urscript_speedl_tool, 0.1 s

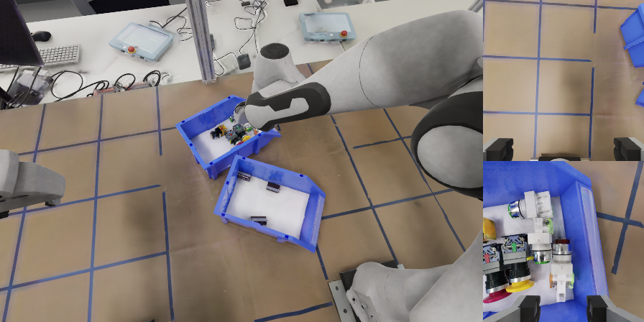R 73 665 469, -3 100 1, 90 2 43, 35. L -393 412 94, 2 100 1, 97 -2 24, 78. Camera 799, 0 91 41, 100 0 0

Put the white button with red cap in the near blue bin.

speedl(in_tool([0.017, -0.010, 0.015, 0.00, 0.00, 0.00]), a=5) # right
rq_move(141) # right
speedl(in_tool([0.000, 0.000, 0.000, 0.00, 0.00, 0.00]), a=5) # left
rq_move(0) # left
